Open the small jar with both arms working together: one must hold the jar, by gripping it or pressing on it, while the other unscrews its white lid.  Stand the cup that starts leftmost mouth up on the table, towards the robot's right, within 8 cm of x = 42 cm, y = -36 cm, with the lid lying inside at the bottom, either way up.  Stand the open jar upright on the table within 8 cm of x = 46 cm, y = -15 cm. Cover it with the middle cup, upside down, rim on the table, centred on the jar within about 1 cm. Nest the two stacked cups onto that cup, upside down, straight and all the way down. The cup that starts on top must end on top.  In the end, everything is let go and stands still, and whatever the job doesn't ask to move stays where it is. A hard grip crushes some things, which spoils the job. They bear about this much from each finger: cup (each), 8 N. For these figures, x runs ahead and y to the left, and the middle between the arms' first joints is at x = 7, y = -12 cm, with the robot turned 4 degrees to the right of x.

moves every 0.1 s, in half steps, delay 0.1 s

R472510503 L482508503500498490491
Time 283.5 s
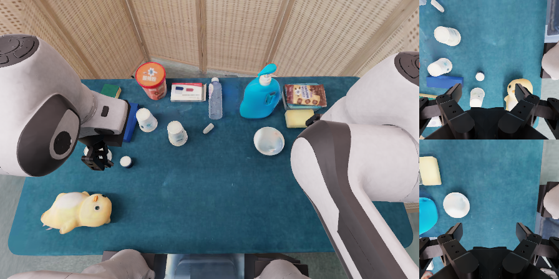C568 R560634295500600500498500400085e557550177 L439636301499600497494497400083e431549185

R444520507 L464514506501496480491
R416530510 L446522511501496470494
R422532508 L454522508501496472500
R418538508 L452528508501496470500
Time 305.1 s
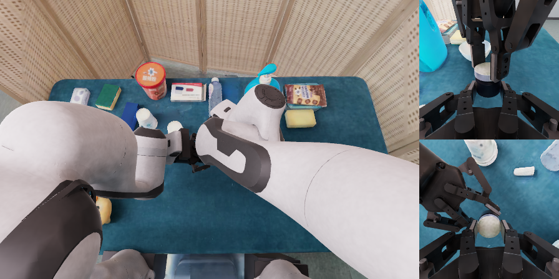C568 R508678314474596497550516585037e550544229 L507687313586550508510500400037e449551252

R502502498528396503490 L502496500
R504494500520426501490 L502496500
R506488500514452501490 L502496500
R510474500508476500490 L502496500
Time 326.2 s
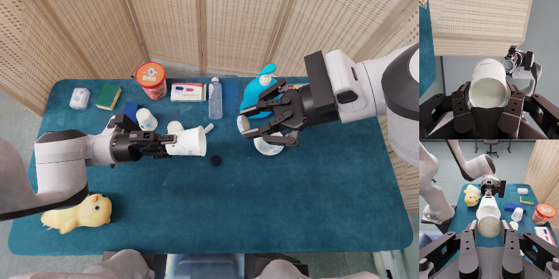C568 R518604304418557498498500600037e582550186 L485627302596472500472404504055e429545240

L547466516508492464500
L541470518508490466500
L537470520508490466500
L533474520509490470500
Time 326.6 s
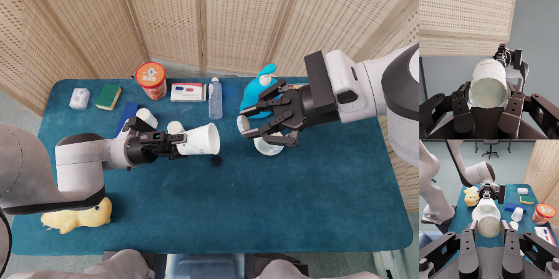C568 R518604304418557498498500600037e582550186 L492623300590457499457410504055e431547246

L525480521507490474500
L519482523507490478500
L515482523507490480500
L515482523507490482500
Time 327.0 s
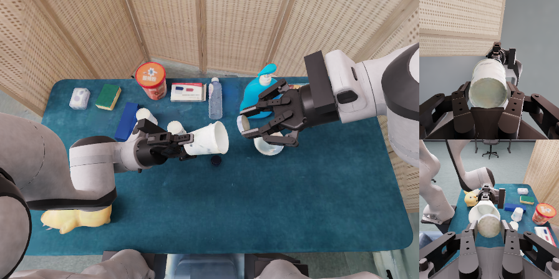C568 R518604304418557498498500600037e582550186 L495621300587451499451413504055e433548249

L517482523507490482500
L517482523507490482500
L513486523507490484500
L507490524507490486500
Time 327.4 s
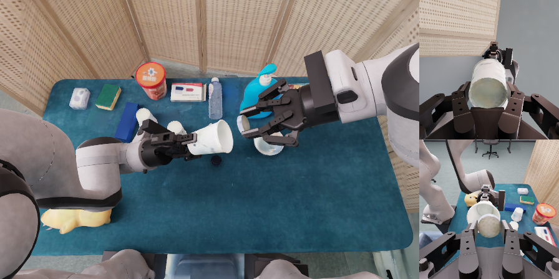C568 R518604304418557498498500600037e582550186 L498619299584446499446416504055e434549251

L503492526507490490500
L501494528507488490500
L499492528508488492500
L499492528506490492500
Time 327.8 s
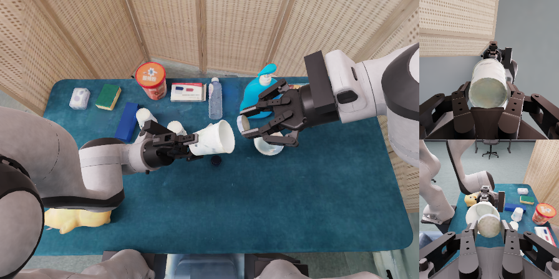C568 R518604304418557498498500600037e582550186 L498619300584445500445416503055e435549252

L501494522506492494500
L501498516504496494500
L500500510
L498502504
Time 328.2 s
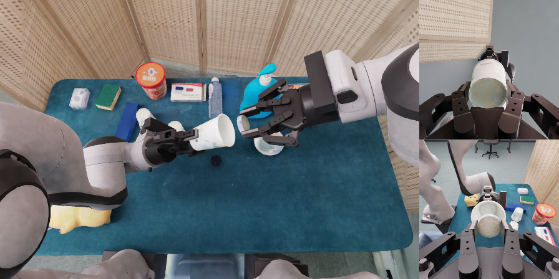C568 R518604304418557498498500600037e582550186 L498618302582442501442418499055e435550254

hold
hold
L496496498
L498496498
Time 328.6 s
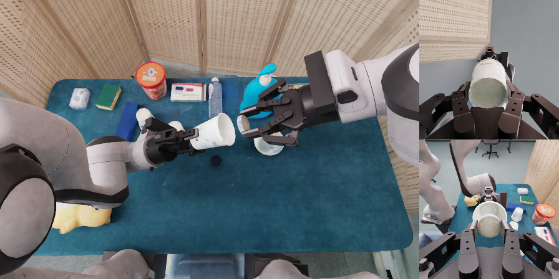C568 R518604304418557498498500600037e582550187 L498619303581442502442419499055e435551255

L498496498
L500496496
L500496496
L500498496
L500498496
L500498496
L500498496
L500498496
L500498496
L500498496
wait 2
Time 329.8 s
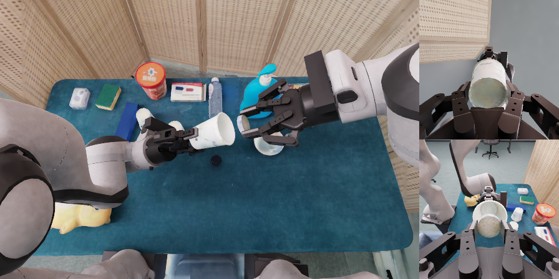C568 R518604304418557498498500600037e582550187 L498618303581442502442419498055e435550255

hold
hold
hold
hold
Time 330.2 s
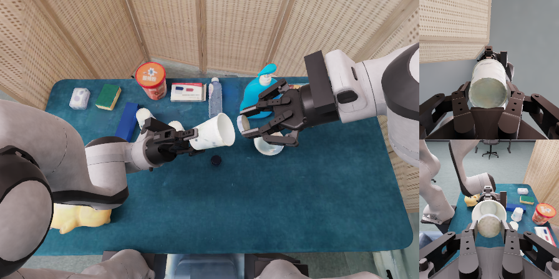C568 R518604304418557498498500600037e582549187 L498618302581442502442419499055e435550255

hold
R486506501
R474510501502500498490
R466514500
R462516498
R466516496
R470514495
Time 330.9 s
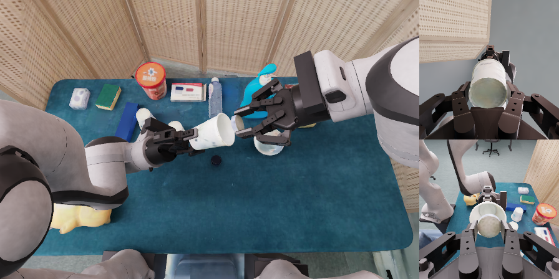C568 R514605304419559498496499600037e581549188 L498618302581442502442419499055e435550255

R474512495
R476512495
R476512495e512504499
R478512495e512504499
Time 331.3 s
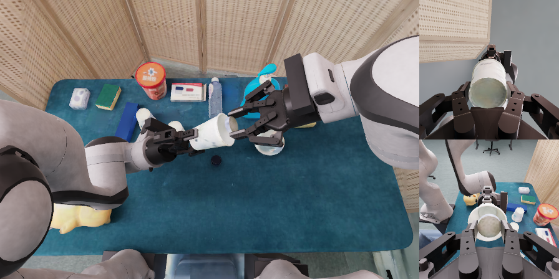C568 R511607304420560498496499600037e581549189 L498618302581442502442419499055e435550255

R482508495
R490504494
R496502494
R496502494
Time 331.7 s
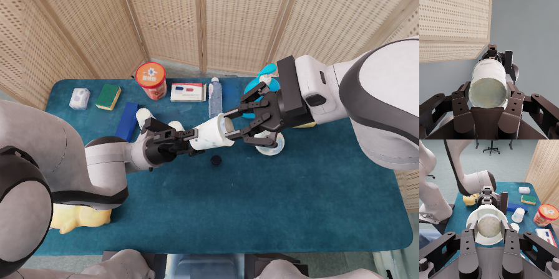C568 R510608304420560498496499600037e582549189 L498618302581442502442419499055e435550255

R496502494
R496500494
R496500494
R498498494
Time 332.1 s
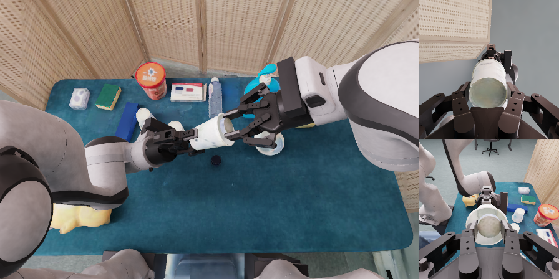C568 R510609304419559498498500600037e582549189 L498618302581442502442419499055e435550255

R500496496
R500496496
R500496498
hold
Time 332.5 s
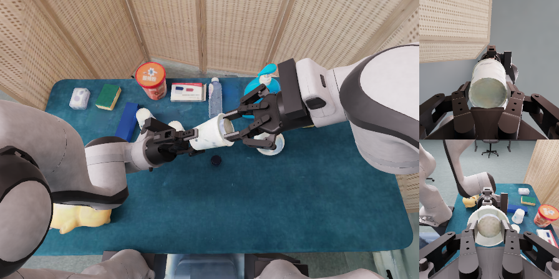C568 R510608304418558499498499600037e583549188 L498618302581442502442419499055e435550255

hold
hold
hold
R500502502498500498540
